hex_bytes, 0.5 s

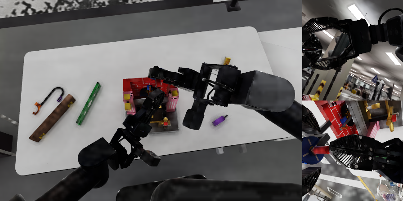R 24 633 328, -66 62 43, -71 -70 -7, 65. L 27 638 270, 55 -35 76, 49 87 5, 0. Camera 925, 0 93 36, 100 0 0

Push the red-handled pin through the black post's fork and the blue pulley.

8008008008008008005857DB808821800800800FFF
